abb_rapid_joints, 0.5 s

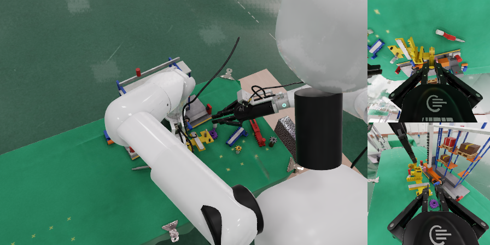R joints 70 -53 -74 29 -21 -62 -33, 492 -74 151, 40 80 -44, 90 -43 3, 19. L joints -108 74 98 -73 105 70 36, 491 119 152, 23 -2 -97, 14 99 1, 16. Camera -133 351 1196, 52 -24 -82, -42 -91 0
T_ROB_R: MoveAbsJ [70.4,-53.4,-73.9,29.3,-21.1,-62.2,-33.0], vmax, fine, tool0;
T_ROB_R: g_MoveTo 18.9;
T_ROB_L: MoveAbsJ [-108.2,74.0,98.0,-73.4,105.4,69.7,35.8], vmax, fine, tool0;
T_ROB_L: g_MoveTo 16.1;

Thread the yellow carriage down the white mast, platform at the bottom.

T_ROB_R: MoveAbsJ [70.3,-53.4,-73.9,29.4,-21.1,-62.1,-33.0], vmax, fine, tool0;
T_ROB_R: g_MoveTo 19.0;
T_ROB_L: MoveAbsJ [-118.4,70.8,95.0,-80.6,96.5,80.5,33.1], vmax, fine, tool0;
T_ROB_L: g_MoveTo 0.0;
